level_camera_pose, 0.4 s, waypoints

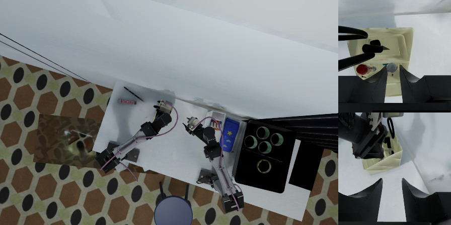R 88 1260 26, -71 37 60, 65 1 76, 35. L -29 1357 72, 33 75 58, 91 -10 -39, 22. Camera 1471, -1 100 6, 100 1 0
R522815257429537560565501576035 L493839268533575558591490461022

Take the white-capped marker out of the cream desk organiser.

R522815257430537561565501576034 L493839268533574558592490461007
